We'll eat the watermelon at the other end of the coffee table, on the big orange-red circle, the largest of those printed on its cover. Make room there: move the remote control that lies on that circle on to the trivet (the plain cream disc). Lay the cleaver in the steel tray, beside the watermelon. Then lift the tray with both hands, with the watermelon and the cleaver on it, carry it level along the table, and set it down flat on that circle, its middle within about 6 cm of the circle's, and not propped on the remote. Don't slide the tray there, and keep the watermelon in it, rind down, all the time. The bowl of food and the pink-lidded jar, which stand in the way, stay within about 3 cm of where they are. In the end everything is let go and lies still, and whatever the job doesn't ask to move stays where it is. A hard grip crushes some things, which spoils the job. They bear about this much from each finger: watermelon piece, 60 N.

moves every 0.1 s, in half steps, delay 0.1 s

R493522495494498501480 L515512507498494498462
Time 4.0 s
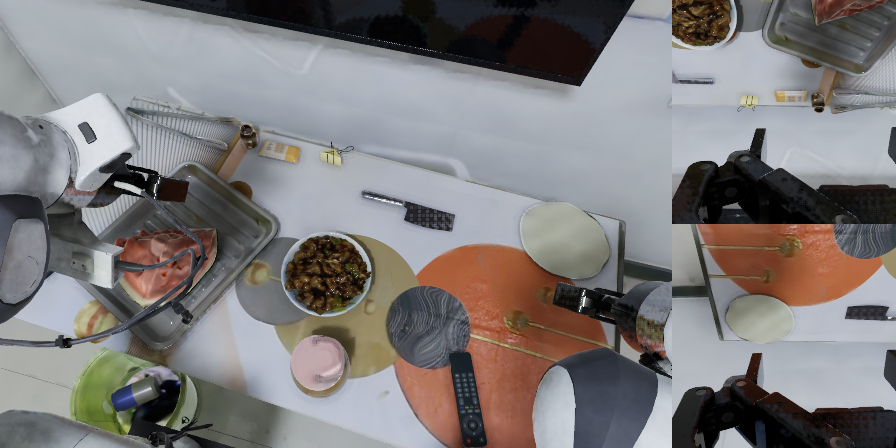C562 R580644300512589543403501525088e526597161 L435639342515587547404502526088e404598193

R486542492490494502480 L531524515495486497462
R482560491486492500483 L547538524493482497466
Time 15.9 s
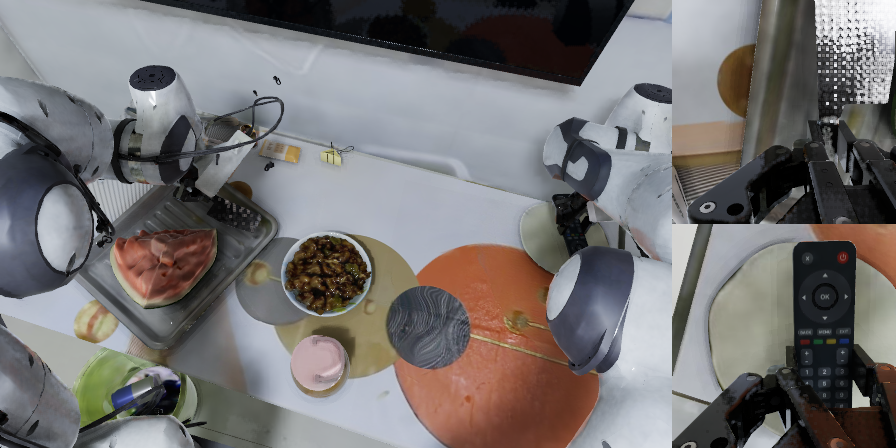C562 R620725366501598483400500493042e573605280 L427723385500600500455500411016e420583294

R500492502 L487498504
R498492502 L487498504
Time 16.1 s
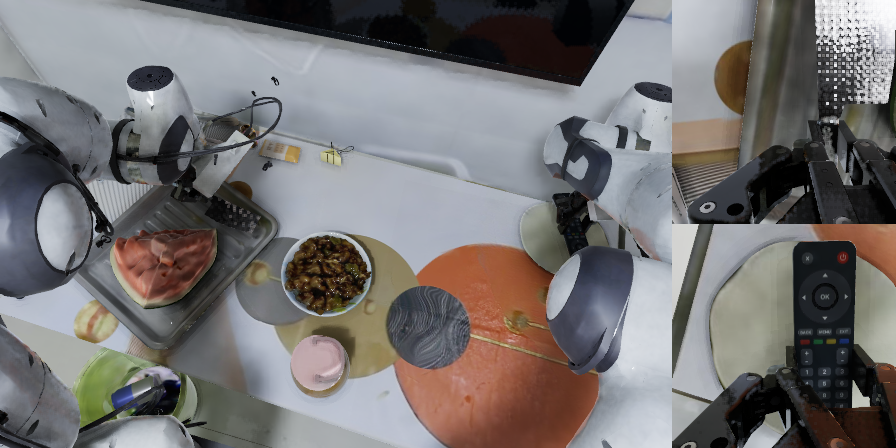C562 R620725366501598483400500493042e573606281 L426723385500600500454500411016e420583294

R498492500 L487498504
R498492500 L487498504
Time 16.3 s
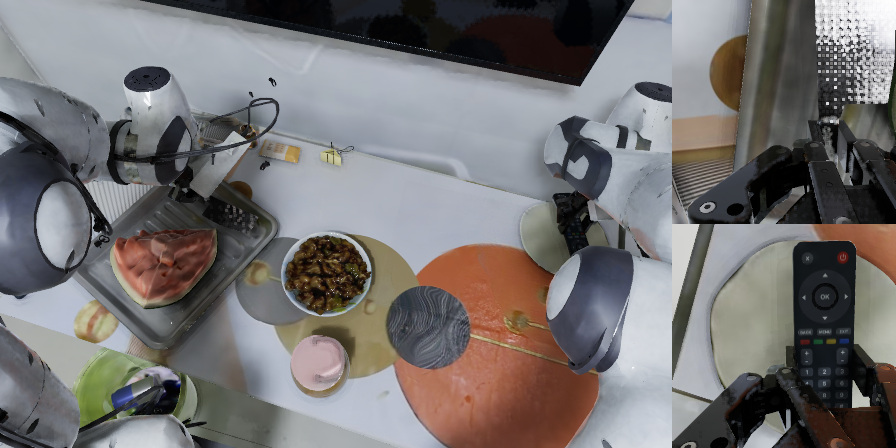C562 R620725366501598483400500493042e573606281 L425723385500600500454500411016e419583294

R498494500 L493498505
R498494500 L499494504
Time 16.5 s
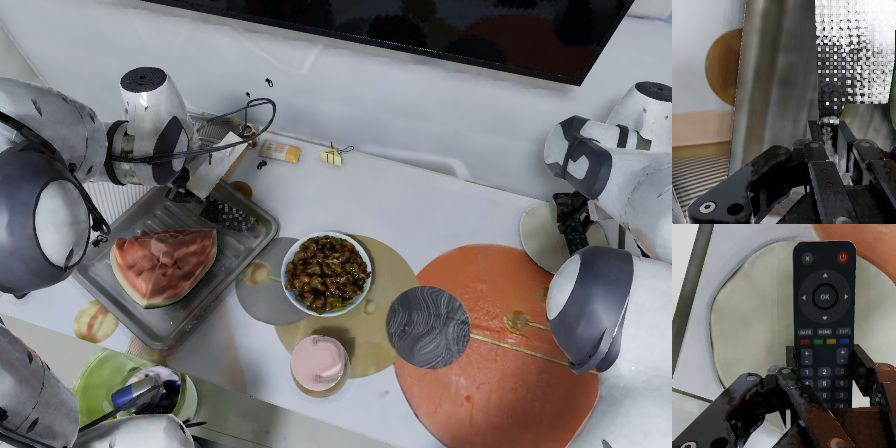C562 R620724366501598483400499493042e573606281 L423724385500600500454500411016e419583295

R498496500 L501494504
L501494504
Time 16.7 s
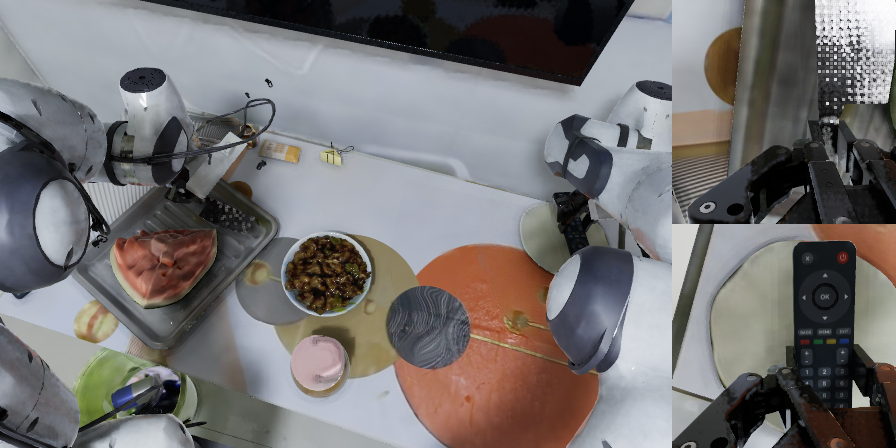C562 R620724366500598483400499493042e573606281 L423724385500600500454500411016e419583295

L501494504
L501494504
L501494504
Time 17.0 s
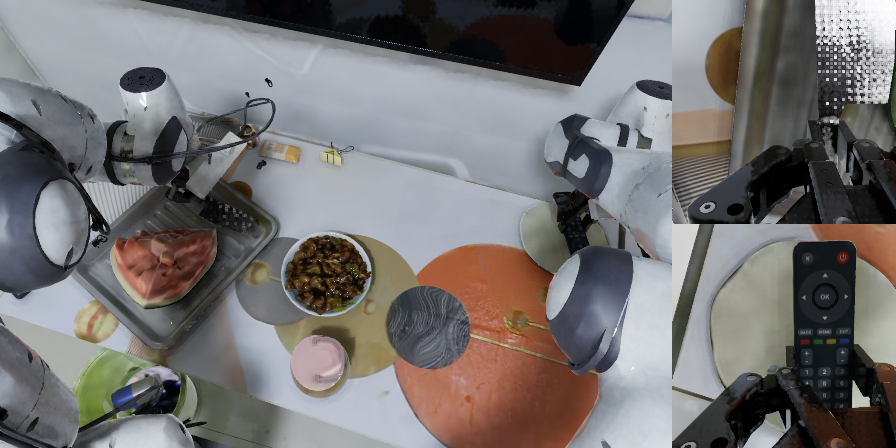C562 R620724366500598483400499493042e573605280 L423724385500600500454500411016e419583295

L500496502
hold
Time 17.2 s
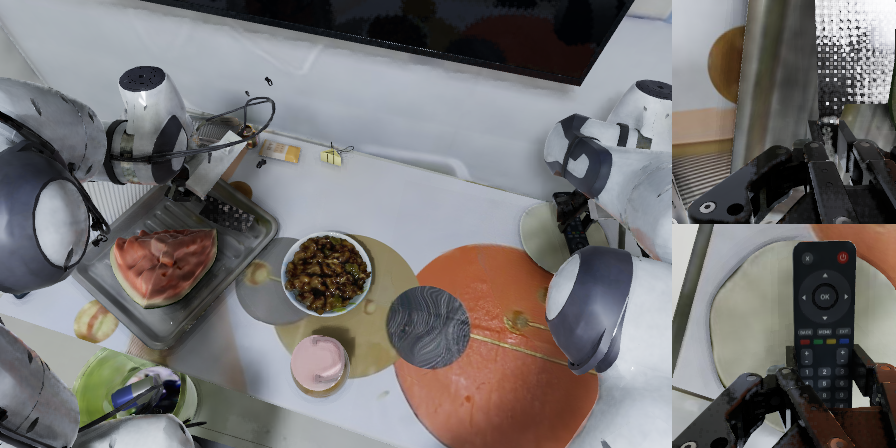C562 R620724366500598483400499493042e573605281 L423723386500600500454500411016e419583295

hold
hold
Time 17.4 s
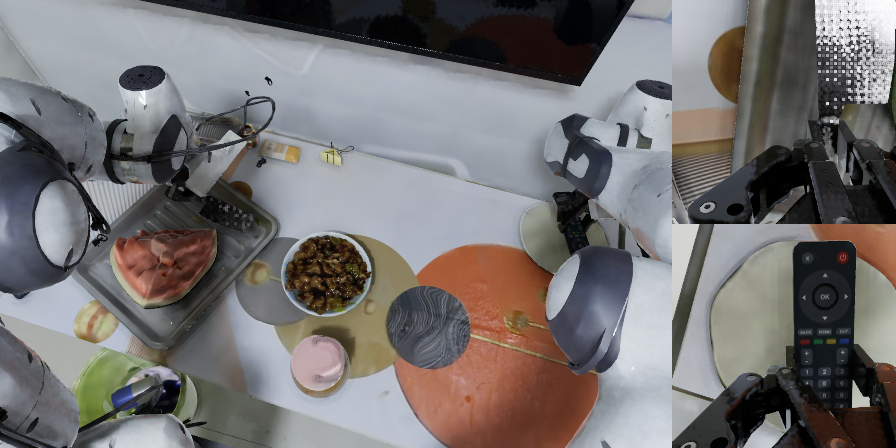C562 R620724366501598483400499493042e573605281 L423723386500600500454500411016e419583295

R500518498 L500518500
R500532498 L502536502
R502534502 L501538504
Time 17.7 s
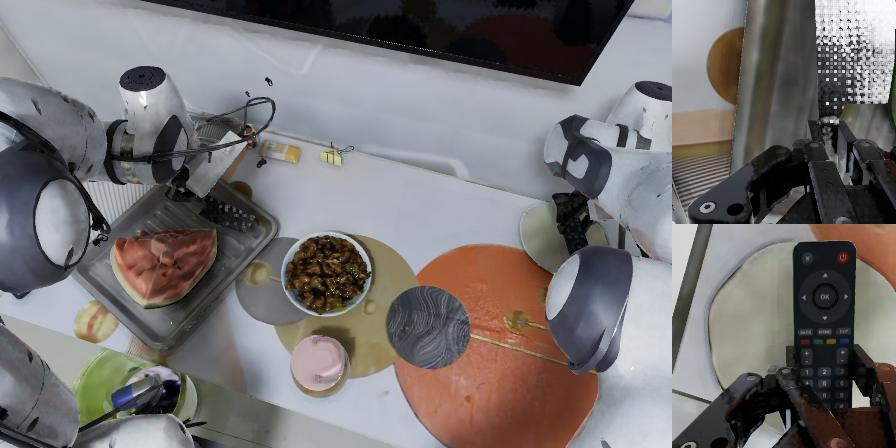C562 R620725365500598482400499493042e573606281 L424725385500600499454500411016e419584295

R503524504 L499530506
R503512504 L499518504
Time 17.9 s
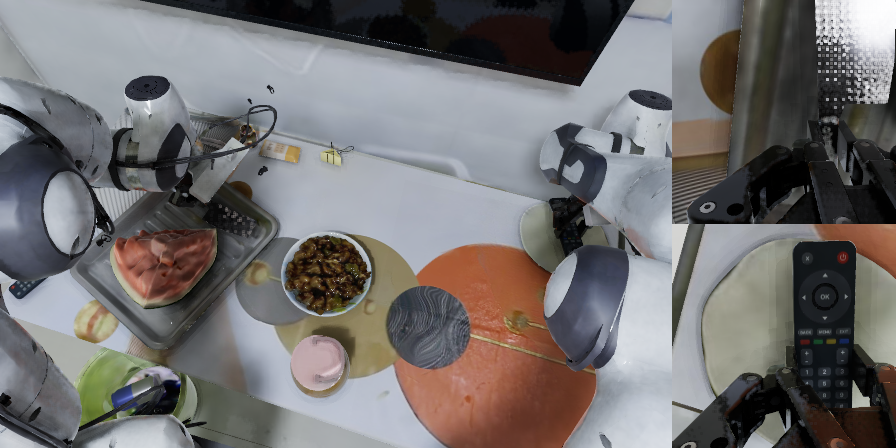C562 R620729365500598482400499493042e573607282 L424729385501600499454500411016e418586298

R501514504 L500520502
R501516504 L500522502
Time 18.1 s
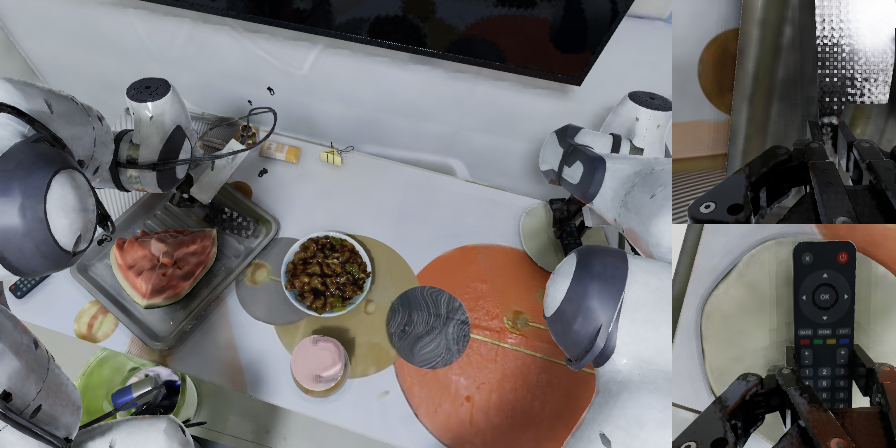C562 R620730365500598482400499493042e573608282 L424730385501600499454500411016e418586299

R501512504 L497514505
R501510504 L497512505
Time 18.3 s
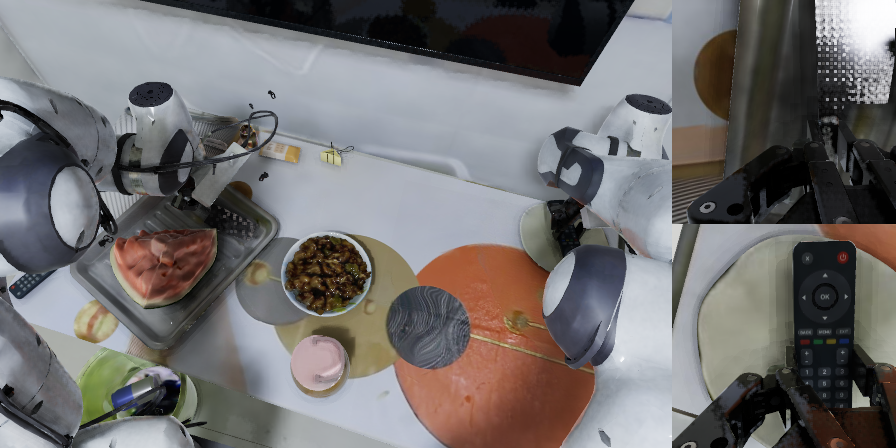C562 R620731365500598482400499493042e574609282 L424732385501600499454500411016e418587300

R503512504 L499514504
R503516504 L500518502
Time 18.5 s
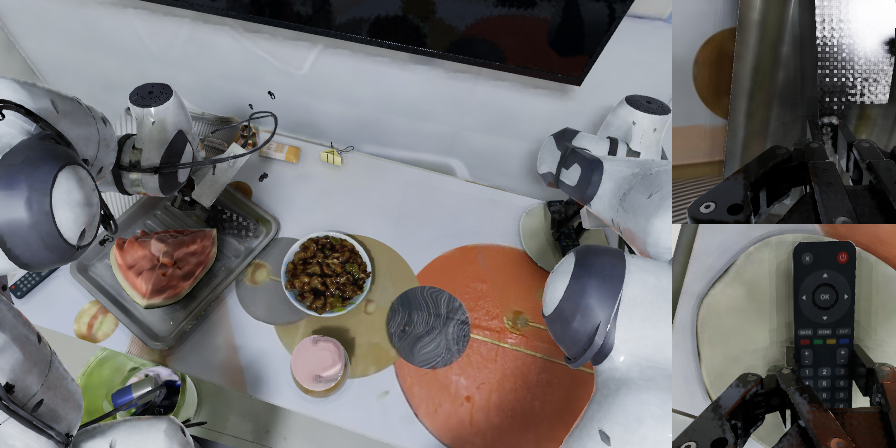C562 R620732365500598482400499493042e574609283 L424733386501600499454500411016e418588301

R503514504 L498516502
R501508504500502498522 L498508502500502502525
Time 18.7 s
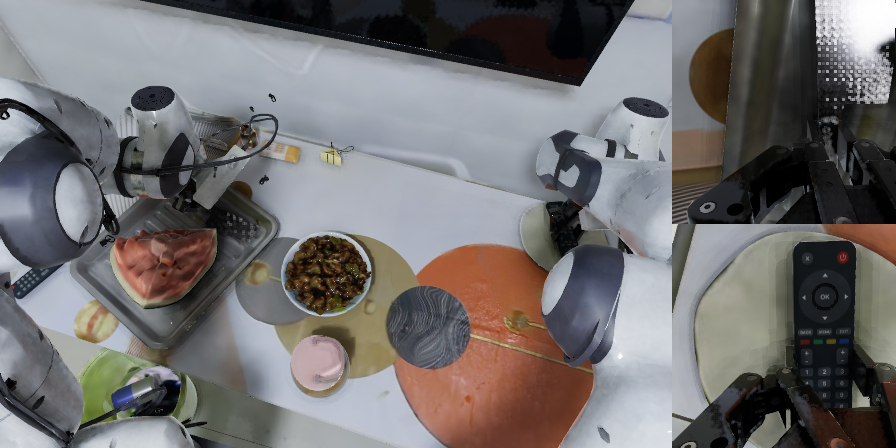C562 R620733365500598482400499493042e574610283 L424735385501600499454500411016e418588302

R500506502502502498522 L498502502500502502525
R500506502500500500522 L500500502500500500524
